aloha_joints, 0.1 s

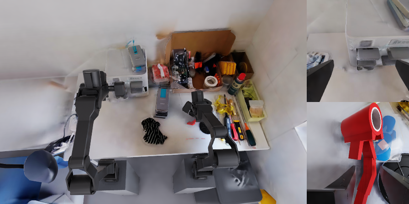R joints 1 84 44 -31 16 37, 295 -260 36, 32 -27 -91, -63 -78 1, 33. L joints -1 70 74 -44 1 -1, 353 214 277, 77 -2 -64, -1 -100 2, 85. Camera -120 -2 940, 50 0 -87, -2 -100 -2
[-0.012, 1.215, 1.285, -0.762, 0.012, -0.014, 0.99, 0.019, 1.463, 0.766, -0.538, 0.278, 0.651, 0.39]

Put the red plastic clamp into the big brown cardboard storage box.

[-0.012, 1.215, 1.285, -0.762, 0.012, -0.014, 1.00, 0.009, 1.499, 0.745, -0.480, 0.276, 0.643, 0.41]
